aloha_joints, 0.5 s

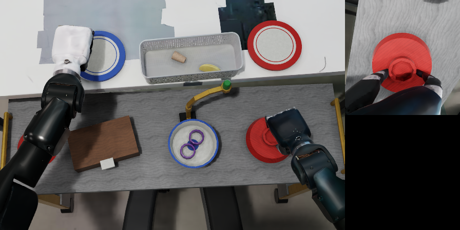R joints -21 -35 31 1 -61 9 35, 421 -249 -68, 2 0 -100, 94 34 2, 47, tips -3 84 170, -4 152 178, -13 98 123, -34 102 116, -48 104 110. L joints -52 29 -42 28 45 22 -13, 615 201 62, 15 -4 -99, 97 -17 15, 12, tips 3 126 130, 0 167 137, 10 127 91, 27 127 89, 49 130 87. Camera 172 20 1004, 28 -1 -96, -4 -100 0
[-0.901, 0.507, -0.736, 0.495, 0.787, 0.384, -0.229, 0.16, 0.003, 0.126, 0.130, 0.000, 0.167, 0.137, 0.010, 0.127, 0.091, 0.027, 0.127, 0.089, 0.049, 0.130, 0.087, -0.364, -0.619, 0.544, 0.009, -1.057, 0.160, 0.612, 0.49, -0.003, 0.084, 0.170, -0.004, 0.152, 0.178, -0.013, 0.098, 0.123, -0.034, 0.102, 0.116, -0.048, 0.104, 0.110]

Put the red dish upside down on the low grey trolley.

[-0.894, 0.485, -0.670, 0.497, 0.849, 0.355, -0.274, 0.13, 0.003, 0.125, 0.131, 0.000, 0.167, 0.137, 0.010, 0.127, 0.091, 0.027, 0.127, 0.089, 0.049, 0.130, 0.087, -0.359, -0.613, 0.544, 0.018, -1.060, 0.156, 0.604, 0.00, -0.003, 0.084, 0.170, -0.004, 0.152, 0.178, -0.013, 0.098, 0.123, -0.034, 0.102, 0.116, -0.048, 0.104, 0.110]
